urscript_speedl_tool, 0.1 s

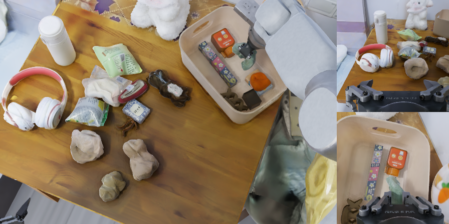R 210 1042 568, -4 96 29, 71 -18 68, 20. L -355 968 173, 24 58 78, 96 0 -29, 102. Camera 1156, 0 94 35, 100 0 0

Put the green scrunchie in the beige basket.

speedl(in_tool([-0.026, -0.015, 0.081, 0.00, 0.00, 0.00]), a=5) # right
rq_move(255) # right
speedl(in_tool([0.000, 0.000, 0.000, 0.00, 0.00, 0.00]), a=5) # left
rq_move(0) # left
